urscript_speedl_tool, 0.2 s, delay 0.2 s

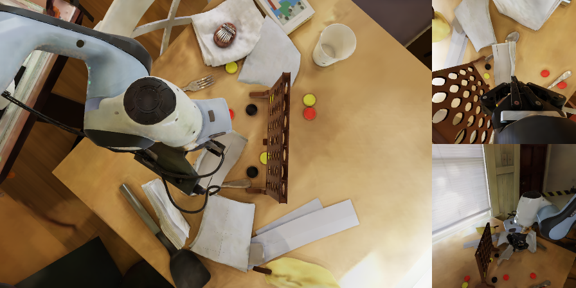R -23 792 36, 20 97 -13, -83 24 51, 1. Camera 921, 0 100 4, 100 0 0

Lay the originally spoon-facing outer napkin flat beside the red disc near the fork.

speedl(in_tool([-0.001, 0.128, 0.104, 0.00, 0.00, 0.00]), a=5)
rq_move(255)
